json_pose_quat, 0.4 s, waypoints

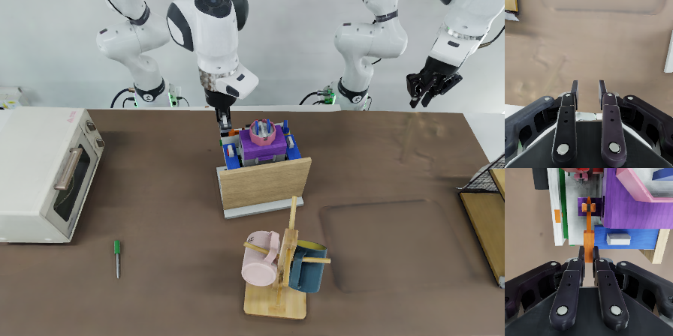R 454 -89 248, 1 0 -100, 98 20 1, 11. L 410 430 316, 0 0 -100, 11 -99 0, 28. Camera 1031 -35 884, -58 3 -81, 1 100 2
{"right": {"position": [0.454, -0.089, 0.248], "rotation": [0.003, 0.633, 0.774, 0.005], "gripper": 0.011}, "left": {"position": [0.410, 0.430, 0.316], "rotation": [0.000, 0.999, 0.055, -0.001], "gripper": 0.028}}

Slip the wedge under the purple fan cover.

{"right": {"position": [0.451, -0.074, 0.248], "rotation": [0.016, 0.635, 0.772, -0.009], "gripper": 0.000}}
